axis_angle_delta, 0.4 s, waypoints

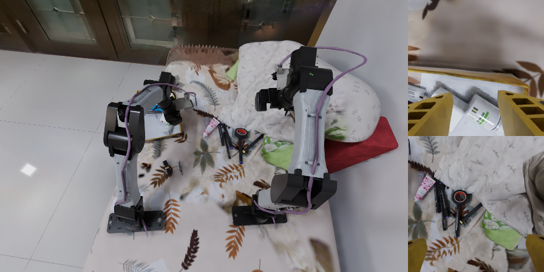R 283 -275 317, 48 0 -88, -1 -100 0, 94. L 437 82 76, 20 -23 -95, -94 -31 -12, 43. Camera -179 -8 868, 54 -3 -84, -5 -100 0

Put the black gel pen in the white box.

right position: 0.0 0.0 0.0
left position: -6.5 -9.7 2.0; rotation: -0.03 0.03 1.00 34.2; gripper: 2.9
